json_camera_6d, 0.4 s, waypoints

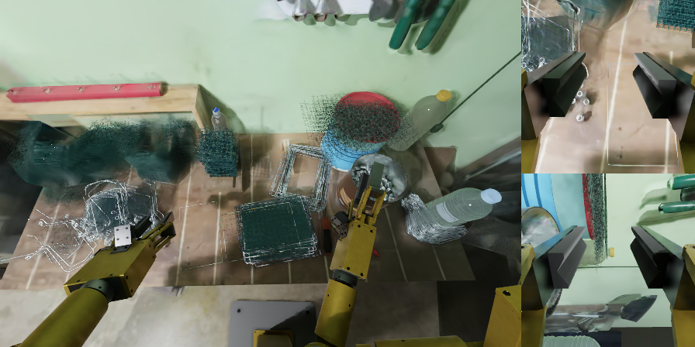R 251 1 485, 41 -83 38, -1 -42 -91, 42. L -246 112 515, -9 -24 97, 99 -16 5, 42. Camera 663, -2 -42 -91
{"right": {"position": [0.251, 0.001, 0.485], "rotation": [-0.914, -0.366, 0.177, -0.009, -0.417, -0.909], "gripper": 0.042}, "left": {"position": [-0.246, 0.112, 0.515], "rotation": [-0.145, -0.958, -0.249, 0.985, -0.162, 0.050], "gripper": 0.042}}

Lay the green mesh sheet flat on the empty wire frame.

{"right": {"position": [0.263, -0.015, 0.497], "rotation": [-0.912, -0.368, 0.184, -0.013, -0.420, -0.907], "gripper": 0.044}, "left": {"position": [-0.247, 0.114, 0.517], "rotation": [-0.146, -0.958, -0.246, 0.985, -0.163, 0.050], "gripper": 0.044}}
